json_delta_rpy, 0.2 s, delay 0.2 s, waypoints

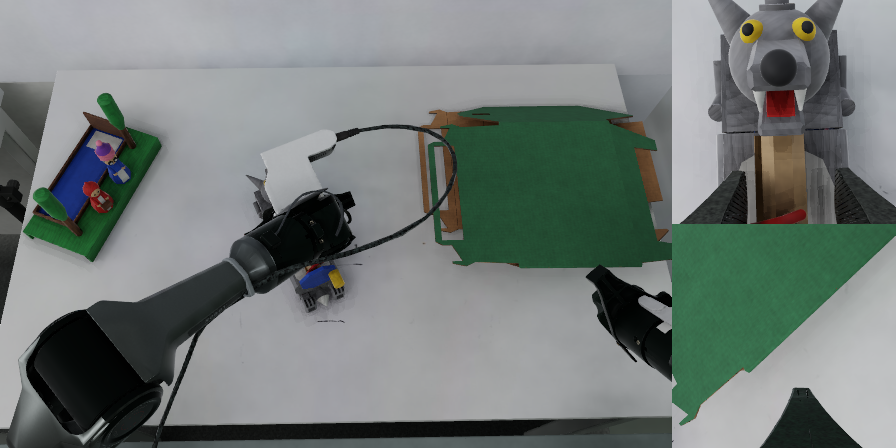R 220 -303 177, 63 9 -77, -53 -68 -51, 0. L 358 67 95, 42 20 -89, 42 -91 -1, 40. Camera 4 -3 850, 42 1 -91, 0 -100 -1

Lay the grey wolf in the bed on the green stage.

{"right": {"position": {"x": 7.2, "y": 4.9, "z": -4.2}, "rotation": {"roll": 1.7, "pitch": 0.2, "yaw": 0.4}}, "left": {"position": {"x": 6.0, "y": 5.5, "z": -8.9}, "rotation": {"roll": 0.0, "pitch": -0.3, "yaw": 0.1}, "grip": 0.43}}
